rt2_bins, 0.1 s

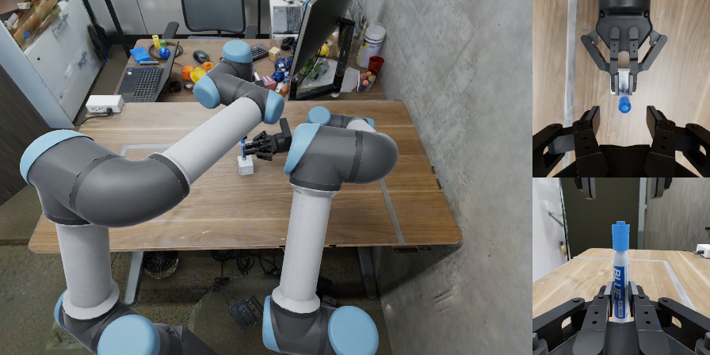R 632 -16 122, -14 98 -10, 99 14 0, 16. L 631 0 229, 0 0 -100, -99 -14 0, 50. Camera -96 -37 985, 57 -4 -82, -4 -100 2

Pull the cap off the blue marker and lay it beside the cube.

0 128 128 128 128 128 128 254 127 128 119 128 128 128 105
